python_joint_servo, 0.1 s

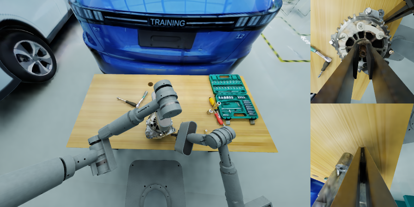R joints 129 -91 -108 -114 12 101 130, 424 -110 41, 22 28 -93, -94 32 -13, 0. L joints -149 -116 154 -94 -14 126 1, 482 -21 159, 1 0 -100, -97 -25 -1, 14. Base. Head 0 63. Camera 305 0 710, 45 1 -89, 1 -100 0
right.servo_j([2.260, -1.586, -1.877, -1.992, 0.218, 1.769, 2.268])
right.gripper.move(0.000)
left.servo_j([-2.600, -2.017, 2.685, -1.645, -0.244, 2.201, 0.019])
left.gripper.move(0.014)
base.move(0.000, 0.000, 0.000)
head.move(0.000, 1.099)

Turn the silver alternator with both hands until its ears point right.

right.servo_j([2.296, -1.559, -1.856, -1.966, 0.288, 1.778, 2.191])
left.servo_j([-2.600, -2.017, 2.685, -1.645, -0.243, 2.204, -0.084])
left.gripper.move(0.010)
